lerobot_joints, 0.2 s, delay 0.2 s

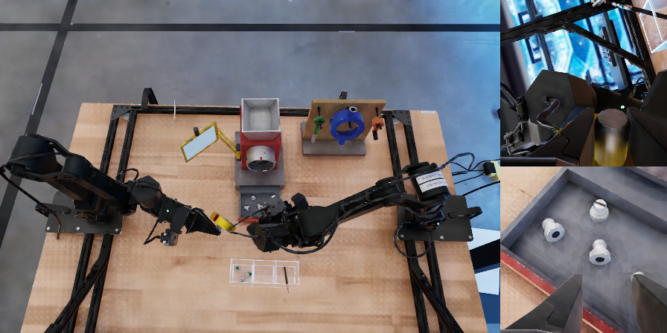R joints 13 116 72 -27 38 61, 5 -25 54, 55 40 -73, 59 -81 -1, 23. L joints -4 84 11 69 18 108, -83 109 165, -39 -92 -7, 30 -5 -95, 16. Camera -308 19 1022, 43 1 -91, 2 -100 0
{"right_j1.pos": 13.4, "right_j2.pos": 115.6, "right_j3.pos": 72.1, "right_j4.pos": -26.7, "right_j5.pos": 38.4, "right_j6.pos": 60.9, "right_grip.pos": 29, "left_j1.pos": -4.2, "left_j2.pos": 83.9, "left_j3.pos": 11.4, "left_j4.pos": 69.0, "left_j5.pos": 18.0, "left_j6.pos": 108.3, "left_grip.pos": 20}

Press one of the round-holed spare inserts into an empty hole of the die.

{"right_j1.pos": 13.4, "right_j2.pos": 115.6, "right_j3.pos": 72.1, "right_j4.pos": -26.7, "right_j5.pos": 38.4, "right_j6.pos": 60.9, "right_grip.pos": 30, "left_j1.pos": 12.3, "left_j2.pos": 86.0, "left_j3.pos": 10.4, "left_j4.pos": 75.0, "left_j5.pos": 33.8, "left_j6.pos": 143.3, "left_grip.pos": 0}
